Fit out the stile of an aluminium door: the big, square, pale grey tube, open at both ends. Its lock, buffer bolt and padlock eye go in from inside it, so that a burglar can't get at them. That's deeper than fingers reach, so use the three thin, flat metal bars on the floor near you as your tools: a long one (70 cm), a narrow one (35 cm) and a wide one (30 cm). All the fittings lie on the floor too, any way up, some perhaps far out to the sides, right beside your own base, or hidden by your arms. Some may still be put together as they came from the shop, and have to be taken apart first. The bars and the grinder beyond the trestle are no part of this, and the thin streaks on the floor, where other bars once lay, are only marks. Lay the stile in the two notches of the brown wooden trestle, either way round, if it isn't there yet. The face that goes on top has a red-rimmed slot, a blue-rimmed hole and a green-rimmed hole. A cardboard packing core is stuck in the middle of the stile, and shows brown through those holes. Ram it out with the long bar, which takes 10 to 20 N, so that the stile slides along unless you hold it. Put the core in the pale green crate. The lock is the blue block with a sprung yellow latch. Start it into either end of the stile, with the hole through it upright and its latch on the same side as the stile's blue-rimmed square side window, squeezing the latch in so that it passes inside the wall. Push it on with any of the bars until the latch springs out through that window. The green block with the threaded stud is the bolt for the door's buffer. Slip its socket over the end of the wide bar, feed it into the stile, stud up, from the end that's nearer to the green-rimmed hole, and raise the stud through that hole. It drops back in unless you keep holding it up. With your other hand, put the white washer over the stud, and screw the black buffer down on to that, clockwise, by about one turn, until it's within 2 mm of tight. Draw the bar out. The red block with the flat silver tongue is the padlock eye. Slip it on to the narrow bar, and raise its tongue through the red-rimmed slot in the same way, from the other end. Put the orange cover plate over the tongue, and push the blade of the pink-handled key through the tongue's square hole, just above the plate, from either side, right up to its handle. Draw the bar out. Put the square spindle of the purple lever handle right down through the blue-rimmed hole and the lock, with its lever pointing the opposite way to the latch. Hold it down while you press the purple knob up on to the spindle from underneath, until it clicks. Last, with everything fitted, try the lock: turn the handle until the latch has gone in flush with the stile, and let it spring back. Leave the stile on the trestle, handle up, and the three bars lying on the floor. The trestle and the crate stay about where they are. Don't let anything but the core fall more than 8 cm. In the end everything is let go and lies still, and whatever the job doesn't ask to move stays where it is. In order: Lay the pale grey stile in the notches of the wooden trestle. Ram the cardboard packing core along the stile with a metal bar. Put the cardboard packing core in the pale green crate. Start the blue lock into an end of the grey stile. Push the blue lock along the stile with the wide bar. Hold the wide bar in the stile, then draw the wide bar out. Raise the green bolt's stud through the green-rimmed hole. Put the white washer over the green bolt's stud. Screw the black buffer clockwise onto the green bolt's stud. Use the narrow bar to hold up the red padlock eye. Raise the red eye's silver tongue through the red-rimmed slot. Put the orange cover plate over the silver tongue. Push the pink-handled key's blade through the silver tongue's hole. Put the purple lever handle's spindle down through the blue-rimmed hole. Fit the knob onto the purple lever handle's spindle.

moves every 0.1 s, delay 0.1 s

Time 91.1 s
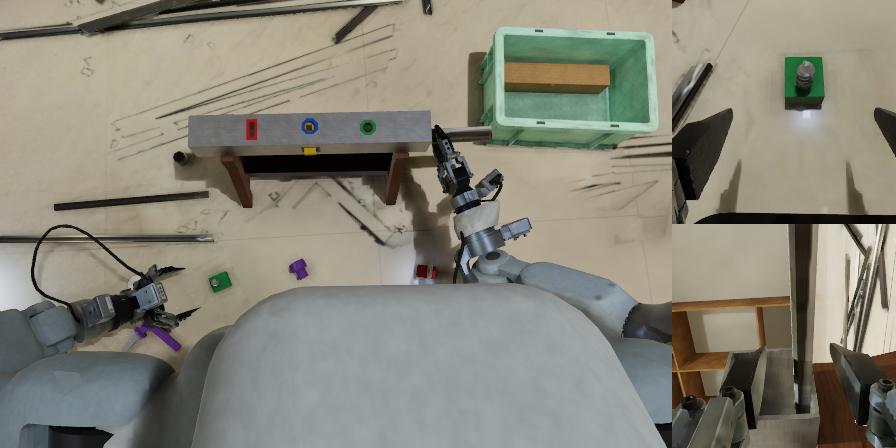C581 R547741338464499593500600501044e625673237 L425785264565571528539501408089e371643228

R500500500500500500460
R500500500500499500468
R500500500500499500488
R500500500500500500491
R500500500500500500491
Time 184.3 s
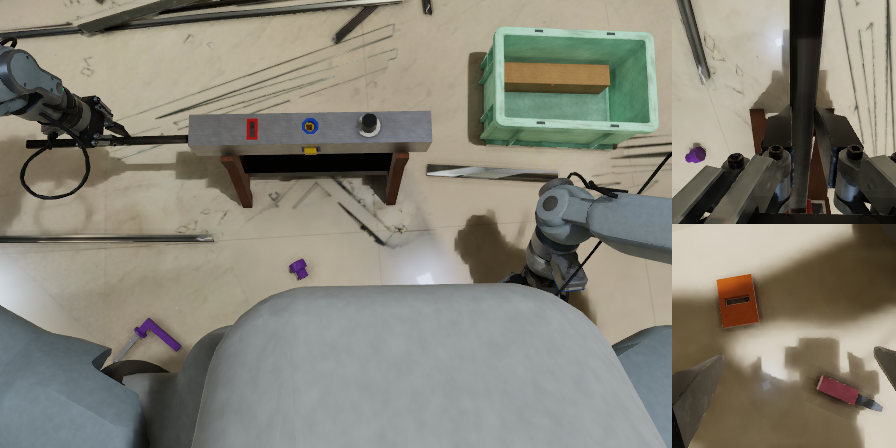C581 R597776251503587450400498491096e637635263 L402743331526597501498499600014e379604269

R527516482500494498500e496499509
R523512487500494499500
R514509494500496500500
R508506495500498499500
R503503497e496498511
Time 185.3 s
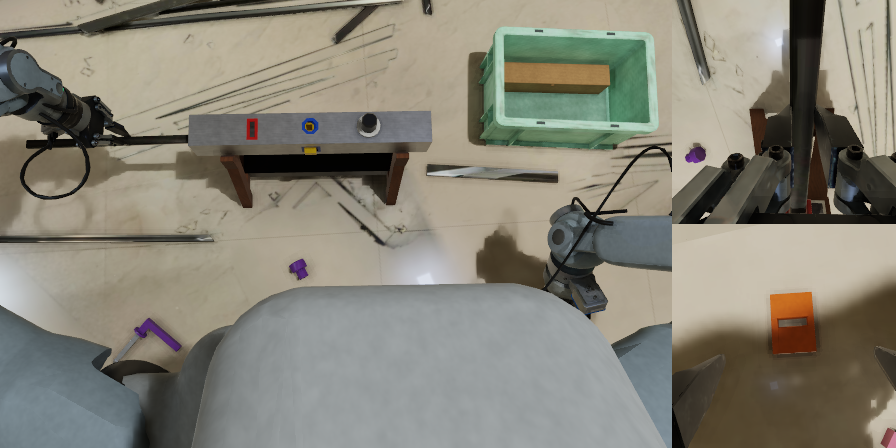C581 R610783243510587451402501481096e635636267 L402743331526597501498499600014e379604269

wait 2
R502513494500499500470 L513500499
R503527487500499500470 L526500499
R506526484499499499479 L528499498
R508523483499500499495e488516513 L527499498
R506523486e487515514 L527499499
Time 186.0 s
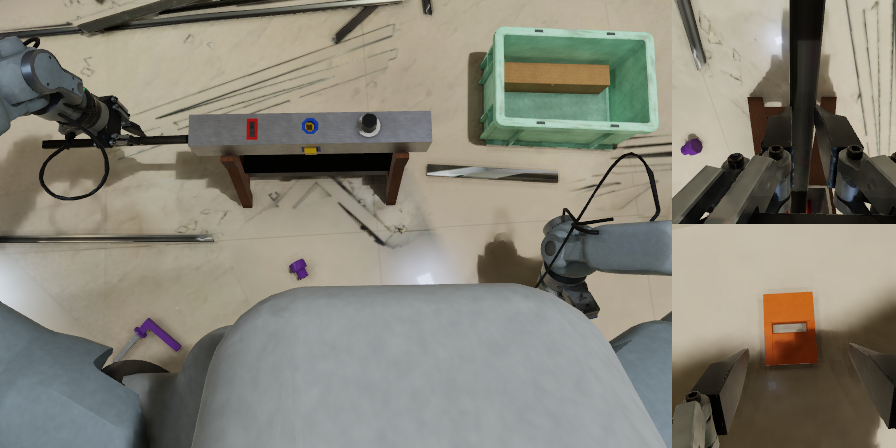C581 R610791240510587451402500480067e633641269 L410743332526597501498499600014e380604271

R508520485 L527499499
R506512490 L515500499
R504504495 L511500498
R502501499 L512501498
Re494499510 L514500498
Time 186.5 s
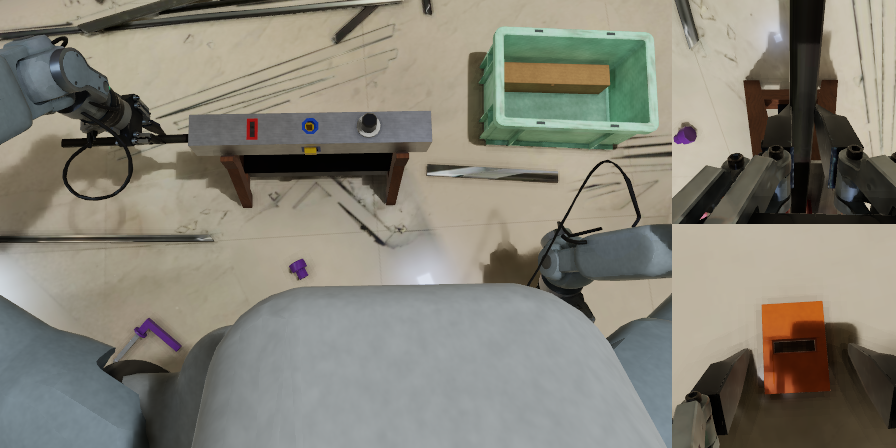C581 R611798236510587451402500481067e628646273 L420743332526597501498499600014e382603273

Re493499512 L511500498
R504500501 L508501498
R503500500 L508501498
L508501498
L508501498
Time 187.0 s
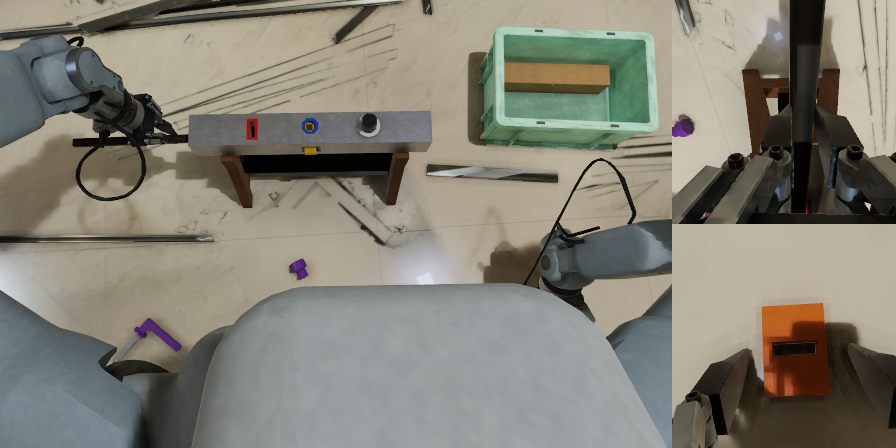C581 R611798235510587451402500480067e627646276 L425743332526597501498499600014e383603275

Re494499509 L506501499
R501500501500500500460e494499509 L503501499
R503500501500499500460
R503500500500500499460 L500501498
R500501500500500500460
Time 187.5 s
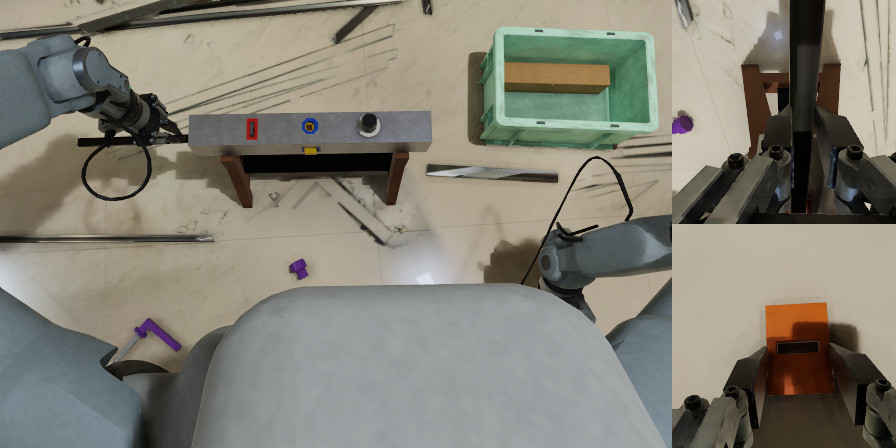C581 R612798236510587451402500480041e625645278 L427743332526597501499499600014e383603276

R500501500500500500460
R500501500500500500460
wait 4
R498483502 L500499499
R496465504500501500490 L501498498
R479462515500508500490 L500494499
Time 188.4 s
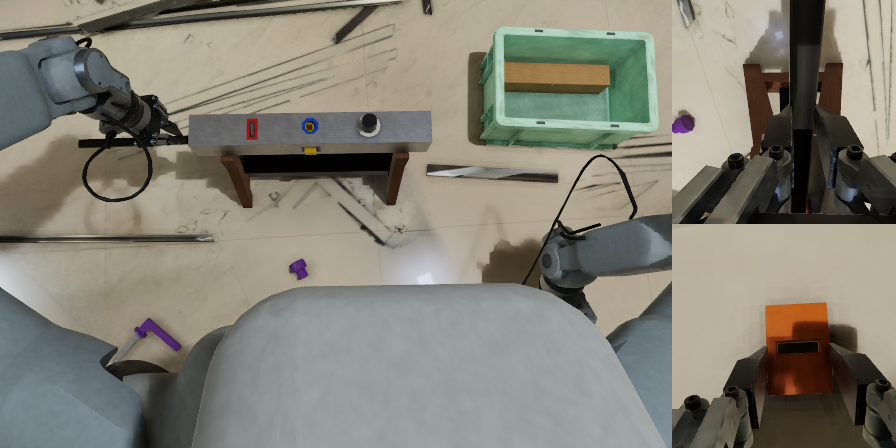C581 R611794236511587451402501481041e627642277 L427743331526597501499500600014e383602276

R463468526500514501490 L500490501
R456472536501514502490 L500488502
R459472536501514500490e500481507 L500488501
R458470534501515500490e499481507 L499486501
R459470535501514501490 L499485501
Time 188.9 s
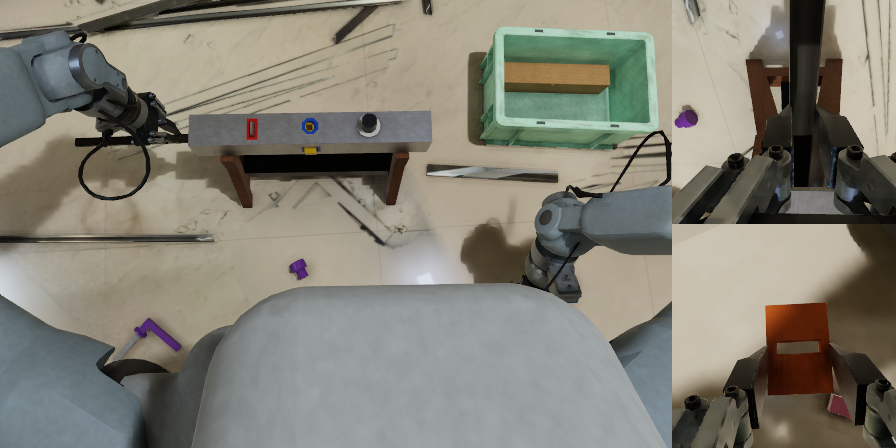C581 R595779247500586449400501503041e630631277 L427739331526597501498500600014e382601274

R458468535501514501490 L500485502
R457467537501515500490 L500487502
R456465537501515501490 L500491501
R457465538502514501490 L500494501
R457465537501515500490 L500495501
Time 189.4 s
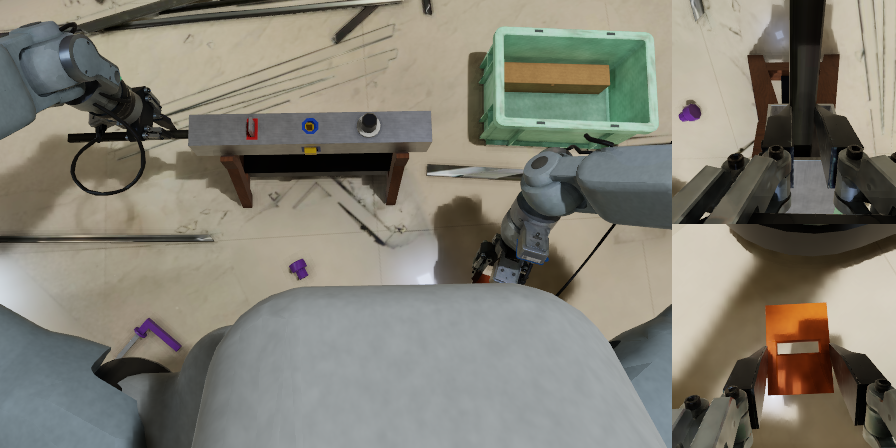C581 R571761265484586452406501534041e630622280 L427733331526597501498500600014e381598271

R456465536501515500490e500493500 L500496501
R457465537501514501490e501496499 L500497501
R455465536501515501490 L501497501
R456466538501515500490 L501497501
R455466536501515501490 L501498502
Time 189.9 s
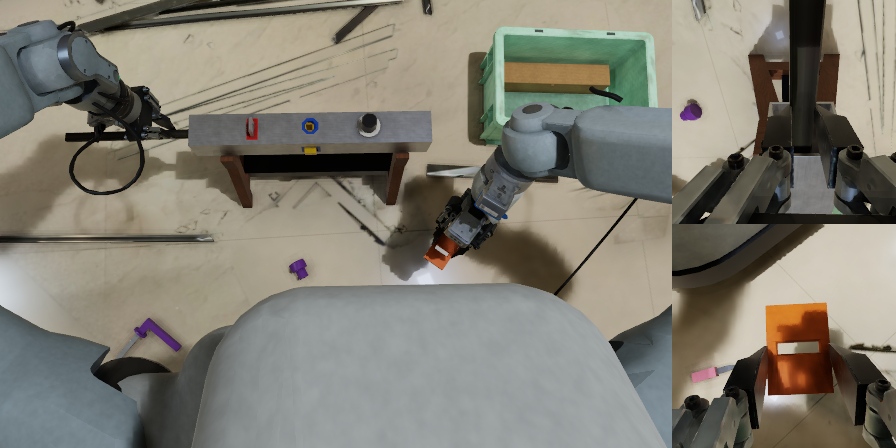C581 R548744282471586459420502560041e629618282 L427732331526597501498500600014e381598270

R456468537502515501490e494499508 L500498502
R455469537501515500490e493502509 L500498501
R452470537501516501490 L501498501
R453472537501516501490 L501498502
R454475538501516500490 L500498502
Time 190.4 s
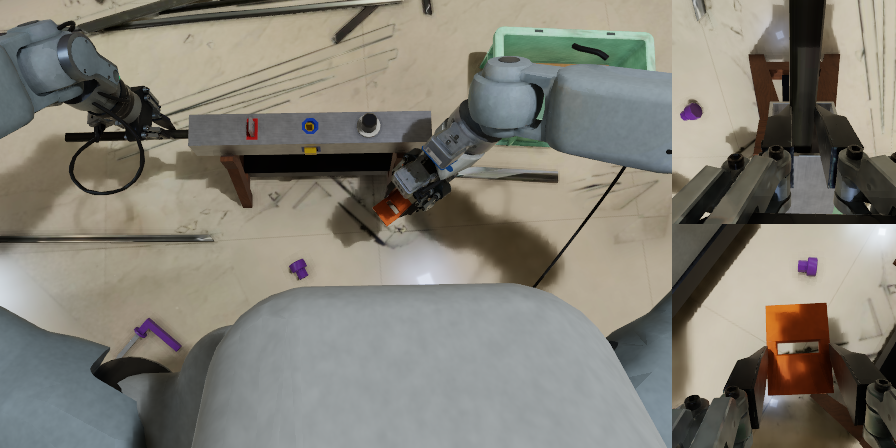C581 R524728299460587470442502581041e624617288 L427732331526597501498500600014e381598270

R452476541501517500490 L500498502
R451479541501517501490e480512519 L501498502
R451482542501518501490e478515519 L501498502
R452488538500517501490 L501498502
R455492537501516501490 L501498502
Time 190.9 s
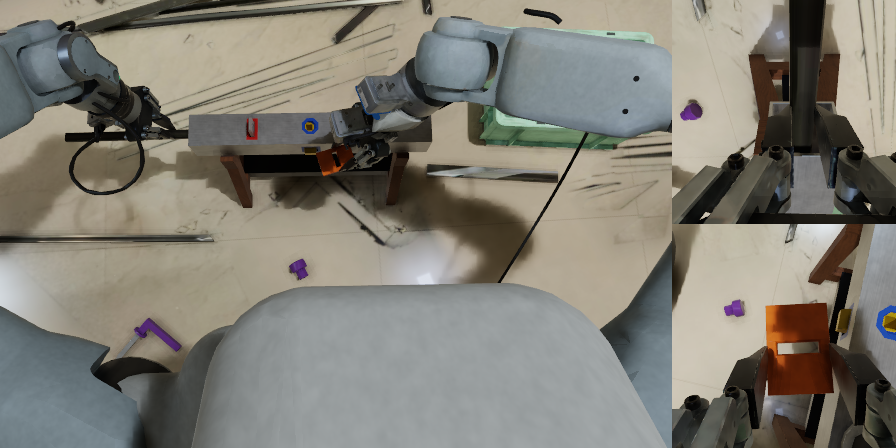C581 R498718318453587485471501596041e613620297 L427732331526597501498500600014e381598270

R461497533501514500490 L501498502
R466500528500512500490 L501498501
R473501522500510501490e477499514 L501498501
R479501518500508501490e480492512 L500499501
R489502513501505499490
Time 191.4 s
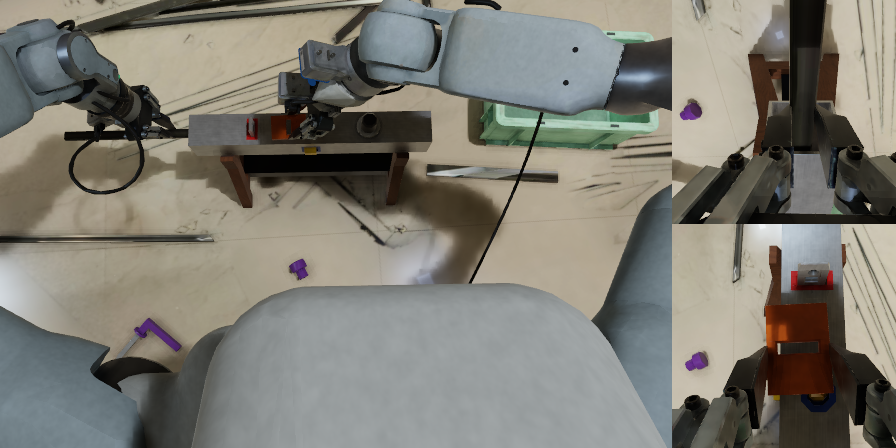C581 R480717331450586496494501600041e600624305 L427732331526597501498500600014e381597270

R494501509500503499490
R497500504e495492504
R498500503e497492502
R501500503
hold
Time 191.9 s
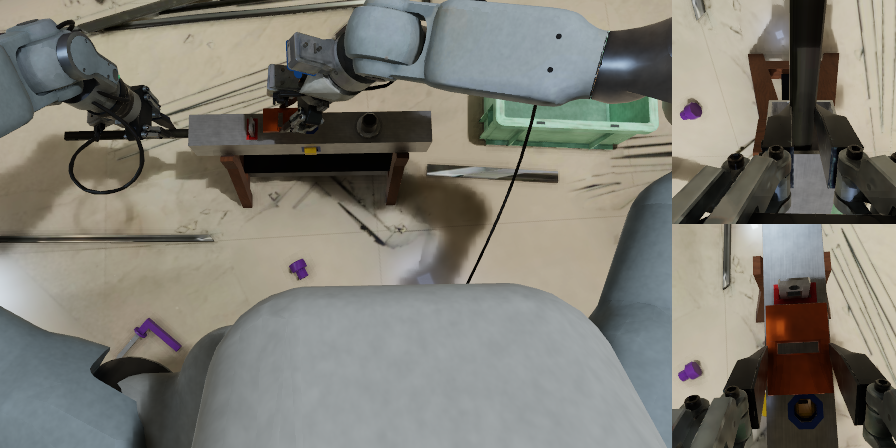C581 R477717334451587497497501600041e595621308 L427732331526597501498500600014e381597270

hold
hold
R486501501
R472502501
R465502499
R469501500e470491512
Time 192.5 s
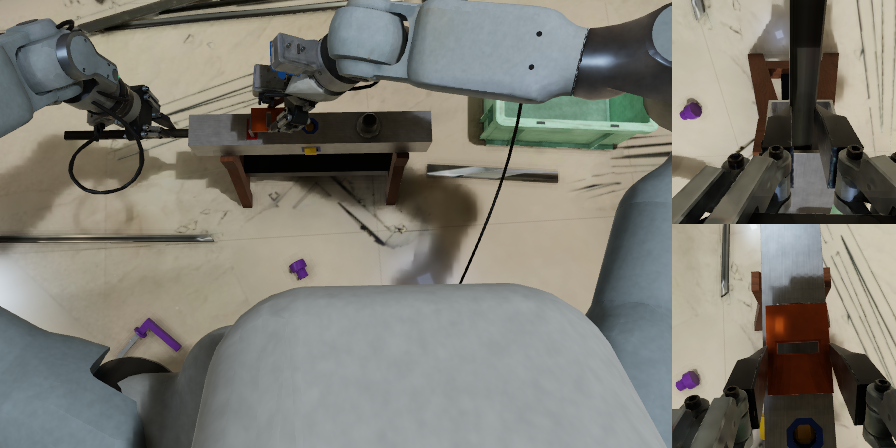C581 R470717334451587498497501600041e590622310 L427732331526597501499499600014e381597270

R479501501e476483510
R494501503
R502502503
R501505501
R500508501
